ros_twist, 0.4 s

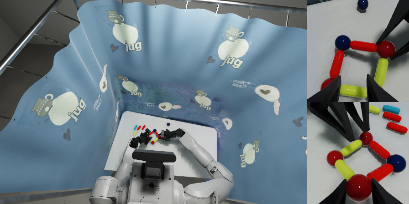R 440 -46 65, -6 81 -59, 100 6 -1, 34. L 431 43 74, 50 -57 -65, -64 -75 18, 36. Camera 53 12 1400, 49 2 -87, 9 -100 2

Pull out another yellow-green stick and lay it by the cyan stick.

right_twist: {linear: {x: -0.002, y: -0.003, z: -0.002}, angular: {x: -0.01, y: 0.00, z: -0.01}}
right_gripper: {position: 0.027}
left_twist: {linear: {x: -0.039, y: -0.038, z: -0.006}, angular: {x: -0.04, y: 0.09, z: -0.10}}
left_gripper: {position: 0.037}
